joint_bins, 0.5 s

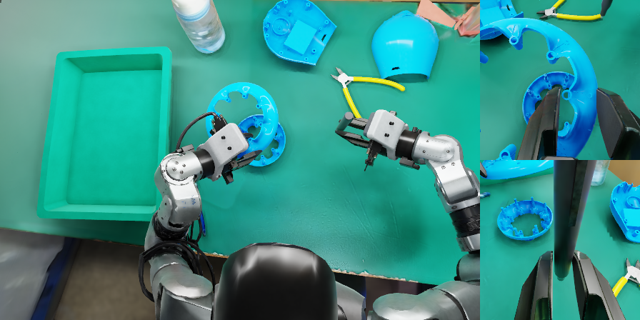R joints -36 -55 25 2 41 9 52, 304 -84 115, 31 87 -39, 94 -34 -1, 14. L joints -32 33 -3 -45 15 83 -76, 263 81 127, 41 -67 -62, -85 -53 2, 28. Camera 151 1 851, 11 14 -98, 6 -99 -13

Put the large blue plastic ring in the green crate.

128 128 128 128 128 128 128 0 132 143 146 136 104 125 140 0
